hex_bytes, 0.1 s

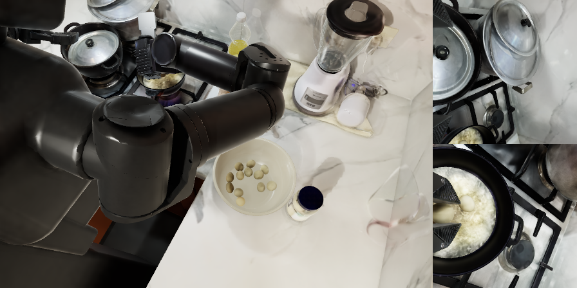R -195 744 650, -5 84 53, 100 0 9, 25. L -461 618 711, 50 58 64, 77 2 -63, 103. Camera 870, -1 90 44, 100 1 0

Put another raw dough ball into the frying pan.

7D6803846800800800C61800800800800800800000
